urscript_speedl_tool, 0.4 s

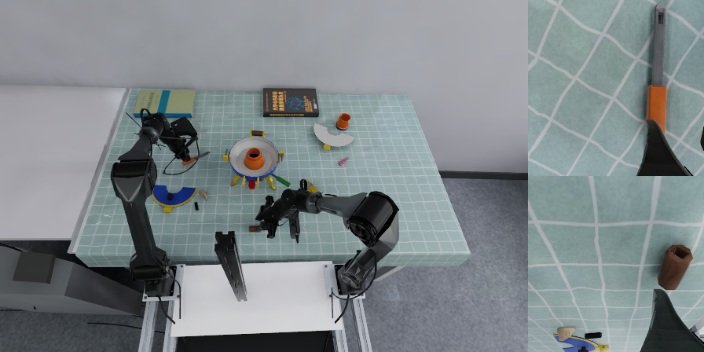R 1 913 366, -50 87 -2, 4 0 -100, 30. L -297 908 652, 18 98 11, 52 0 -85, 33. Camera 968, 1 85 52, 100 -2 0

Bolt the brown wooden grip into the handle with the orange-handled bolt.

speedl(in_tool([0.000, 0.000, 0.000, 0.00, 0.00, 0.00]), a=5) # right
rq_move(176) # right
speedl(in_tool([0.006, 0.000, 0.039, 0.00, 0.00, 0.00]), a=5) # left
rq_move(169) # left
